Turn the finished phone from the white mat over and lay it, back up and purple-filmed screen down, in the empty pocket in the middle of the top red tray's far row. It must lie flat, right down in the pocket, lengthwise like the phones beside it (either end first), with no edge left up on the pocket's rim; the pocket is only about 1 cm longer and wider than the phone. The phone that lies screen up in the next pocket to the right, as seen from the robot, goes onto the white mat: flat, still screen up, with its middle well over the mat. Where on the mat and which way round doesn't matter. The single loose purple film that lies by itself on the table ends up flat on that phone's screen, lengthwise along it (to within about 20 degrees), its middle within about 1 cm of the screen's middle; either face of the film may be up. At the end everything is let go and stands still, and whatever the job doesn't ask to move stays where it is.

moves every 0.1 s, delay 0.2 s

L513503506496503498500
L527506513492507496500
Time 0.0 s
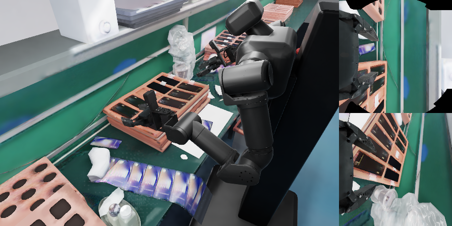C538 R539657555421559517523503597108e645642493 L447652449422525557559500581108e568646367

L535506516491509496500e491492476
L535506515492509496500e489491475
L536508514491510496500
L524504509494506498500
L524504509495506498500
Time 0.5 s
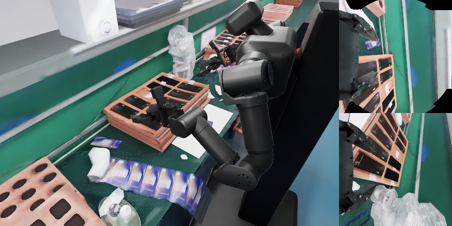C538 R539657555421559517523503597108e645642493 L461655455431538562568506573108e565644360

L530507510493508497500
L536507513492510497500
L524503510495507498500
L523503509496506498500
L529505510494508497500
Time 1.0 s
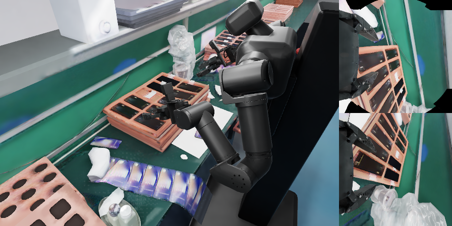C538 R539657555421559517523503597108e645642493 L475659460441548565577510563108e561643356

L536506512493510497500
L524502509495507499500
L524503508496507499500
L530505509494509498500
L536506510493510497500
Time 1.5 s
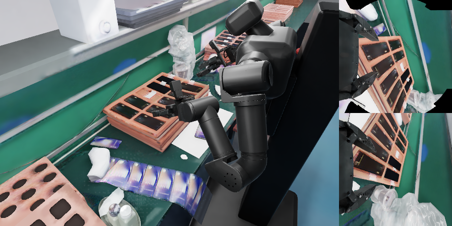C538 R539657555421559517523503597108e645642493 L489662464452557566585512551108e557643356

L524501508496507499500
L524502507496507499500e484500502
L530506507494509498500e482501505
L534505509494510498500
L523502507497507499500
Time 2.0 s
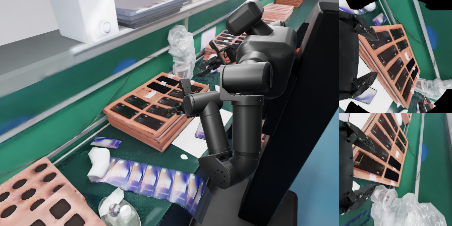C538 R539657555421559517523503597108e645642493 L504665467464566566592513537108e550643357

L525502507497508499500
L531505506494509498500
L535507507493510498500e449494514
L519505504494507499500e453493513
L522507505492509499479e454493519
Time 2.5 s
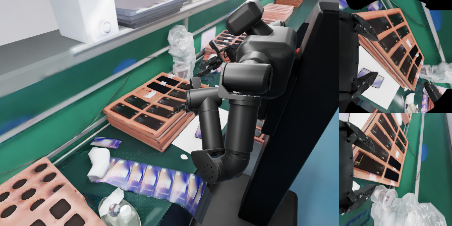C538 R539657555421559517523503597108e645642493 L519668471477572566597511522108e542643361

L527510507491511500479e459494525
L529512509492511500483
L530515510492511499492
L530519511491512498500e475496534
L524518510491511499500e473492531
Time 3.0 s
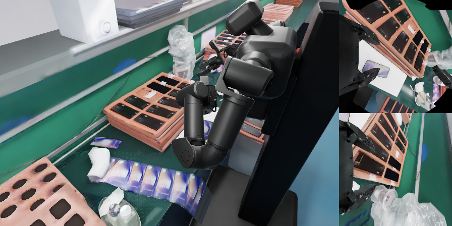C538 R539657555421559517523503597108e645642493 L533673473488580558599511505088e525641372

L520521511490511500500
L520525513489511500500
L516522511490509500500e480489535
L511524512491509500500e479486534
L506526512491509500500
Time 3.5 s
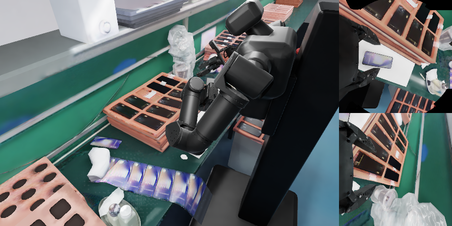C538 R539657555421559517523503597108e645642493 L546684478500590544599507484088e516639389

L505523511491508500500
L504517509493505500500e490488526
L503514507495504501500e487486521
L500512506496504501500
L501510505497503500500
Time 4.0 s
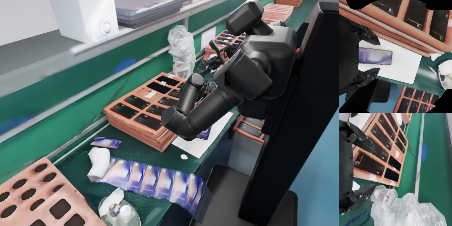C538 R539657555421559517523503597108e645642493 L550695483507595531596502472088e511634403

L501508504497503500500e490488513
L502507503497503500500e487484514
L498506504498502501500
L499507503498502501500
L501506503498502500500e492487513
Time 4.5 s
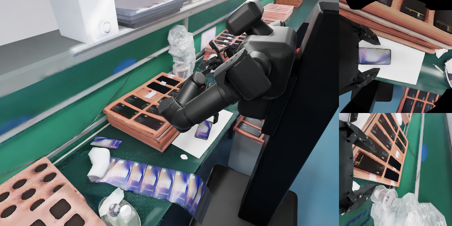C538 R539657555421559517523503597108e645642493 L551699485508596525594500467088e506629410

L501504503e488483512
L497502502
hold
hold
hold
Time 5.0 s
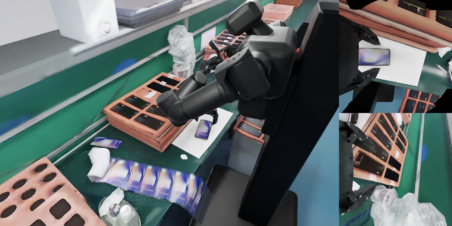C538 R539657555421559517523503597108e645642493 L551702486509597523594500465088e504624414

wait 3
L500503500
L501506500
L500505499e494491505
L502505499e493489506
L497506499
L499505499
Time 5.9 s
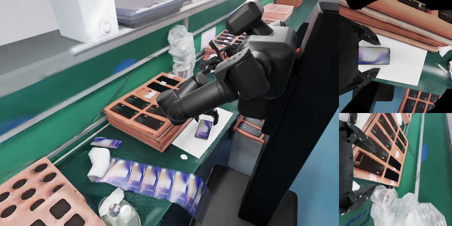C538 R539657555421559517523503597108e645642493 L552703486509597523594499465088e503623414

L500506499
L500507500e499496504
L501506499e498495505
L498505499
L499506500
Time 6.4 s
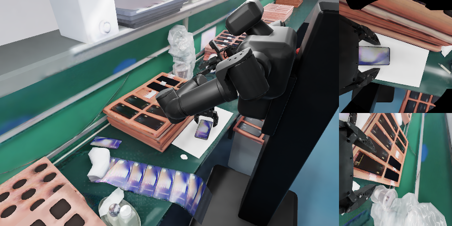C538 R539657555421559517523503597108e645642493 L552706486509597523594499465088e502622415

L499505500
L500504500
L501504499
L501504499
L501504499
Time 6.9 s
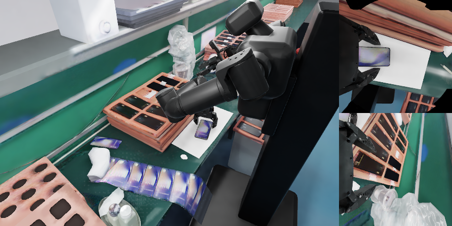C538 R539657555421559517523503597108e645642493 L551708486509597523594500465088e501621415

L500504500
L501504500
L501504500
L501504499
L500500500
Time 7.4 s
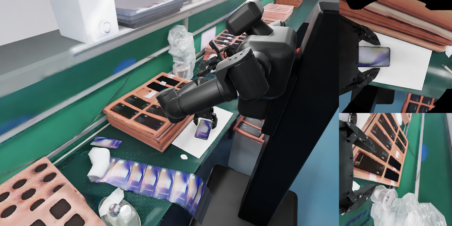C538 R539657555421559517523503597108e645642493 L551710486509597523594500465088e502621415

hold
hold
hold
L500498500500500500491
L500495500500500500491
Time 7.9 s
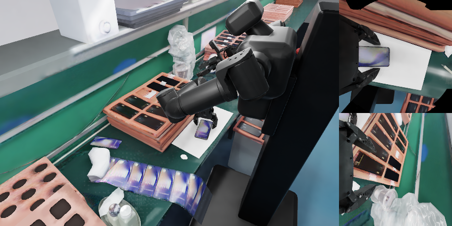C538 R539657555421559517523503597108e645642493 L552710487509597523594500465088e502621416

L500496500500500500460
L500497500501500500460
L500498499500500500460
L500499499500500500460
L501499500500500500460
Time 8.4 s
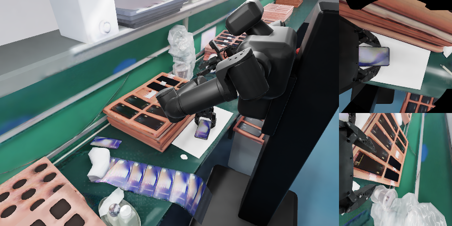C538 R539657555421559517523503597108e645642493 L551708487509597523594500465075e501621416

hold
hold
hold
R497500494497498501500 L501485499501500499490
R494499488493495502500 L502470498502500499490
R495499492495497502500 L499475500
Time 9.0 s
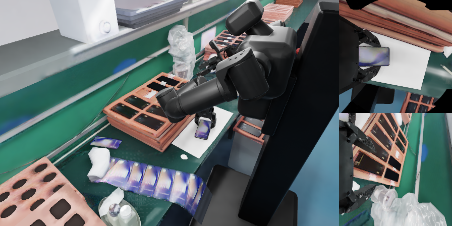C538 R539657554421559516522504597108e645642493 L552707486509597523594500465075e501621415

R494498491494497502500 L498476499505496494490
R492498482490495503500e497500510 L499472495507492487490
R491497480489494503500e496500512 L499467495508490484490
R493497483490495502500 L500467496508490485490
R491496480489495503500 L499466496508490485490
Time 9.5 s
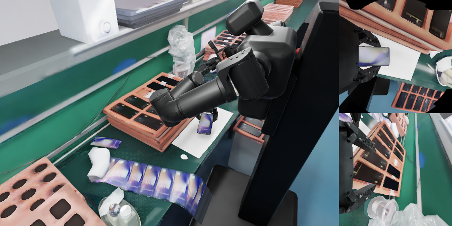C538 R535656546417556500513519597108e643643496 L553693485519593531595490471075e496619405

R490495479488495503500 L499466495507491484490
R491496479488495503500 L496467497507491484490
R490495479489495503500e493502508 L493467499507490485490
R491495478488496502500e493501509 L489469501507490485490
R493496481489496501500 L486470503507490484490
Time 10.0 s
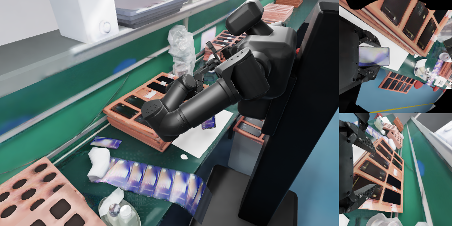C538 R531654534416550480502539592108e638645498 L552676483537580547593466484075e493616383

R492495481489496501500 L481474505507490485490
R491494478488495501500 L478475506507490485490
R489493476487495502500 L475478506507490485490
R490494479488496501500 L472480507507490485490e510500477
R492495481488496500500e501496517 L471483506507490485490e510502480
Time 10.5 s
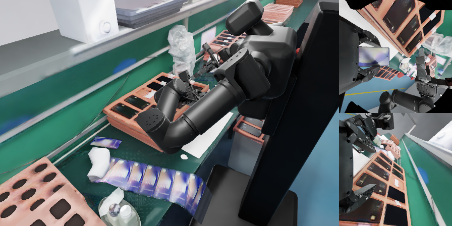C538 R526652522417542463493558581108e633646501 L544661486549560563581442492075e495613367

R493496482488496500500 L470483507507490484490
R492496481488496499500 L468486506507490484490
R491495478487495499500e495499511 L467486505507490485490
R491495479488495499500 L466489504507489485490
R491496479488495499500 L466489504508489484490
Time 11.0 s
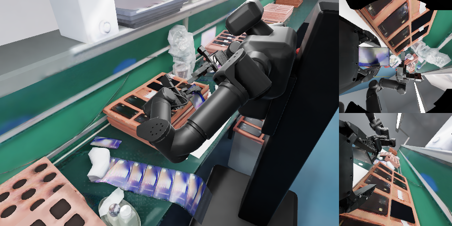C538 R522649510420531448487575565108e631645507 L530652489551537578563423495075e499613359

R490494477487495500500e493501504 L467490503508490484490
R490495477487496499500e497499505 L467490503507490485490
R490497477488496499500 L467490502507490485490
R490498478488495499500 L468489502508490484490
R489497478487495499500e498498509 L469490502508490485490e509512500
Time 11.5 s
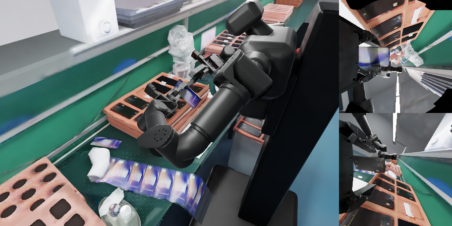C538 R517646499425519437483587546108e628645510 L515645491543511590540409492075e502615355

R489497480488496500500e503496512 L474490502507491486490e509512501
R495502486493497499500 L483494501504495491490
R495502487494497499500 L493498501502498497490
R493500488493497500500e501496510 L498498501
R492498487493498500500e504494513
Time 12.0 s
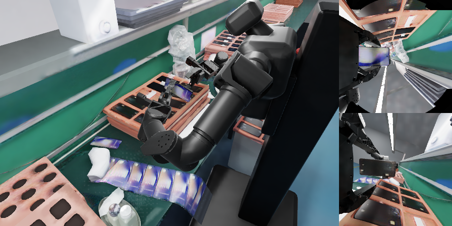C538 R513645490430508429482594529108e626645512 L503641492532494595522403486075e505619355

R497502490496498499500
R498502492496498500500
R496501494497499500500e501496509
R496500494497499500500e502495510
R498502493497498500500
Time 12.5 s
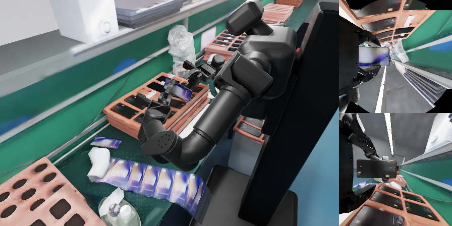C538 R510644486432500427480596519108e626644515 L502641492531493595522403486075e505619355

R497501493496498500500
R496500494497499500500
R498500496
Re501497506
Re502497507
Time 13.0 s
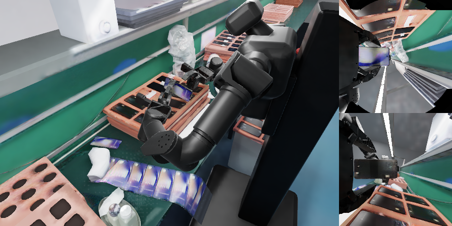C538 R509644483433497425480597514108e626643517 L502641492531493595522403486075e505619355

hold
hold
hold
hold
R500497500500500500476
R501496500500500500476
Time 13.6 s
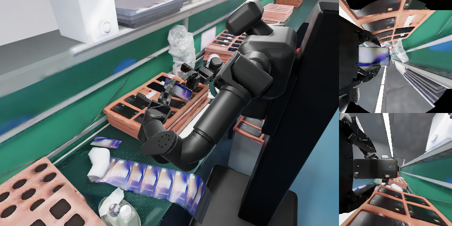C538 R508644483433497426480597514108e626643519 L502641492531493595522403486075e506619355

R501498501500500500460
R500500501500500500460
R500500501501500500460
R500500501500500500460
R500500501500500500460
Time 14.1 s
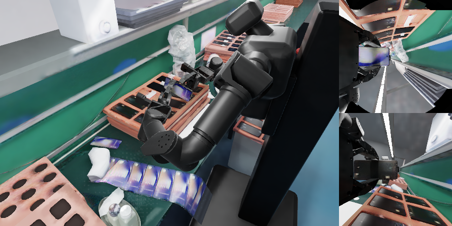C538 R509643482434496425480597513075e626642519 L502641492531493595522403486075e505619355

R500500501500500500460
hold
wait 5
L500501500500500500534
L500501500500500500534
L500500500499500500530
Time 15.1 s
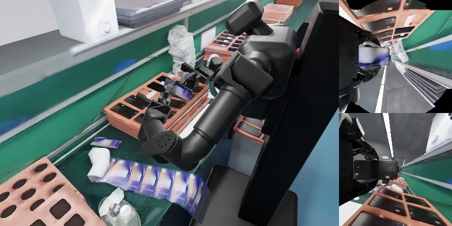C538 R509643483434496425480597513075e626642519 L503640492531493595522403485076e506619355

L500501500499500500516
hold
hold
hold
hold
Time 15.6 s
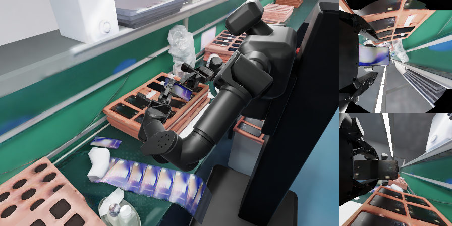C538 R509643483434496425480597513075e626642519 L503640492531493595521403486108e505618355

L492501487
L483501474
L484501481
R495502505504501497490 L482503484497499501500
R491505511507501494490 L478503480496499501500
R490503514507501495490 L472503478496498502500
R488505516508502494490 L471505483492496503500
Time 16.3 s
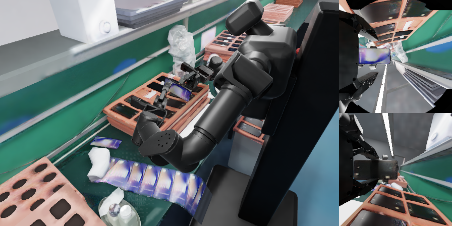C538 R508644484433501426483597517075e626642520 L496641483532495595522403488108e505614351

R487507517510502492490 L467508486488495504500
R488505515508501494490e490489521 L471505489490496504500
R488505515508501494490 L471505490490496505500
R487508517509501492490 L468508489488495505500
R488505515508501494490 L469505490490495505500
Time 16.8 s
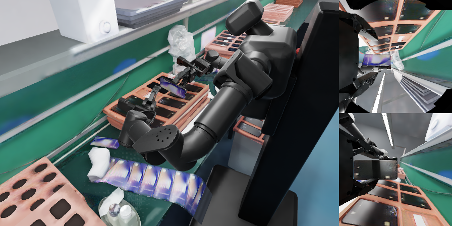C538 R502647492432520429495595531075e620638529 L482645476525513596528404505108e503607347

R487505516509502494490 L470505490491495504500e498497501
R487507517509502493490 L468508489489495504500e497498503
R488504516508501494490 L470506491491495504500
R488505516508501493490 L471505492491495504500
R486506517509502492490 L469506491489495505500
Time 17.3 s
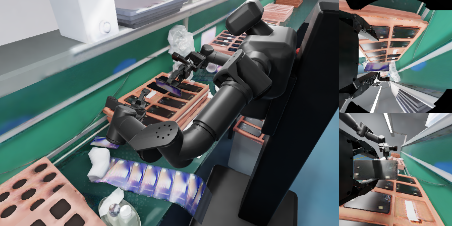C538 R496651499434539435508589545075e614633537 L466650470515534593534410527108e501604347

R487505516509502494490 L472505492490496504500
R487504516509501494490 L472505492491496504500
R487506518509502493490 L469508490489495504500
R487504516508502494490 L472506492490495504500
R488504515508502493490 L472504493491495504500
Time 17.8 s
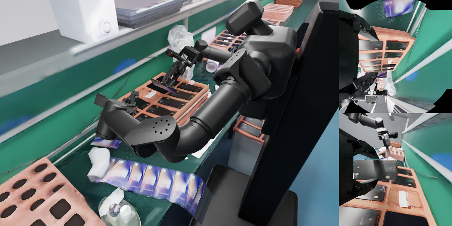C538 R491654507439556444520579558075e605627543 L452654464504552585538420546108e498601350

R487506517509502492490 L470507490489495504500
R487504515508501494490 L473506491490495504500
R487505514509502493490 L473507492490495504500
R486508515510502492490 L470511491488495504500
R488505511508502494490 L475508493491496504500
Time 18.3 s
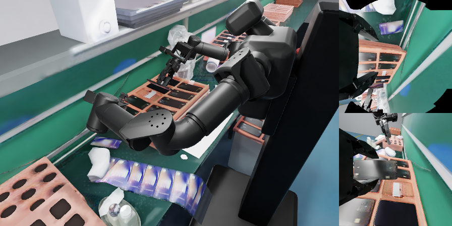C538 R485658515446572456532566568075e595622546 L437658459492567574538434564108e494600355

R487507513509502493490 L476511495490495504471
R486511515511503490490 L474519493486494504471
R488506510508502493490 L483513498491496503475
R488506509508502494490 L485516499490496503488
R488513514511503491490 L481526496486494504500
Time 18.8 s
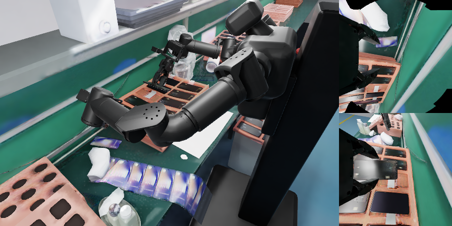C538 R479662521456585471543548576075e583618545 L424664454481580557536452580086e490600363

R490509509508502493490 L489519501491496503500e497509519
R489508508507502494490 L492522501491496503500e499512518
R488513512510503492490 L491531500488495503500
R490511508508502493490 L496528504490496502500
R490509506507502494490e478484493 L496527503491496502500
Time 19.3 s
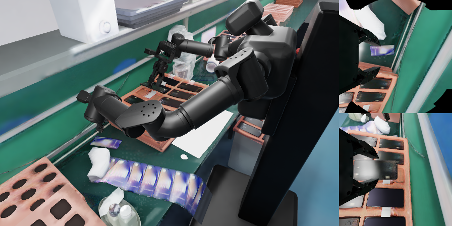C538 R475668527467593487552530580075e572613541 L416675452471588538531471590079e489603371

R491512510508502493490e478482493 L494527502490496503500
R491511509509501493490 L498527503491497502500
R493507507507501495490 L498519503494498502500
R494506506505501496490 L498515501494498502500
R496506506504502496490 L499513502495498501500
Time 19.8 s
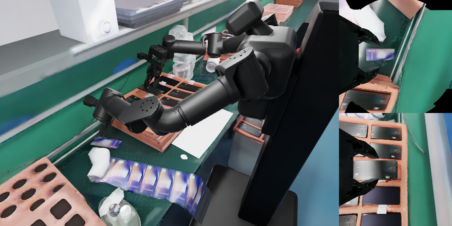C538 R470673529478597500556513582075e561607536 L414688453465591521526488596079e488607382

R496505505504501497490 L499511503496498501500
R496504505504501498490e491489496 L498509502497498501500
R497504505503501498490e492488497 L499508502498499501500
R498503507504501498490 L499507501498499501500
R498503506503501498490 L500507501497499500500
